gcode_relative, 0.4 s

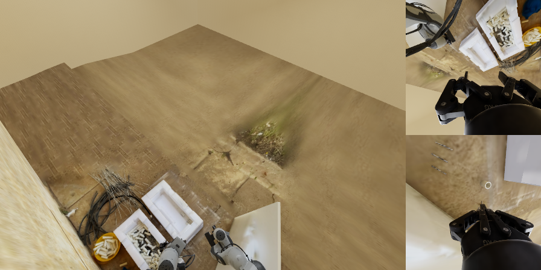R 513 -75 92, 29 1 -96, 85 46 26, 2. L 348 233 689, 50 0 -87, -3 100 -1, 87. Camera 81 79 2026, 63 -5 -78, -7 -100 0

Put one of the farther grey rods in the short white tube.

T1 G91 G1 X-4.2 Y19.4 Z7.1 A-12.2 B-5.8 C8.9 S0.1
T2 G91 G1 X0.0 Y0.0 Z0.0 A0.0 B0.0 C0.0 S87.6
